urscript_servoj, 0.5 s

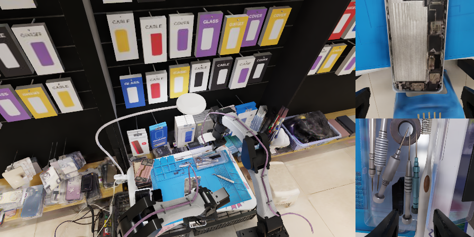R joints 8 135 120 -77 -10 -91, 446 -221 78, -4 17 -98, 99 15 -2, 33. L joints -75 113 84 -58 -9 -71, 125 -45 66, 17 1 -99, -6 -100 -2, 90. Camera -139 99 1000, 66 -14 -74, -21 -98 0
servoj([0.1315, 2.3540, 2.1023, -1.3391, -0.1728, -1.5896]) # right
rq_move(162) # right
servoj([-1.3052, 1.9803, 1.4589, -1.0141, -0.1640, -1.2426]) # left
rq_move(0) # left

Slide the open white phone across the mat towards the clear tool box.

servoj([0.1310, 2.3468, 2.0986, -1.3352, -0.1726, -1.5872]) # right
rq_move(165) # right
servoj([-1.2696, 2.0414, 1.4282, -0.9315, -0.1020, -1.2084]) # left
